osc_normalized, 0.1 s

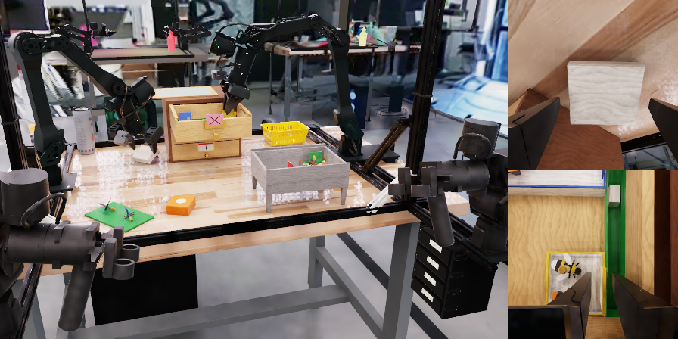R 87 -66 176, 0 37 -93, 100 -1 0, 16. L 174 191 46, 33 -29 -90, 66 75 0, 80. Camera -1255 228 503, 90 -26 -36, -27 -96 0

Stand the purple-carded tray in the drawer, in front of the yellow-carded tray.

[0.000, -0.003, 0.034, 0.000, 0.000, 0.000, 0.59, 0.007, -0.006, -0.016, 0.000, 0.000, 0.000, -0.99]
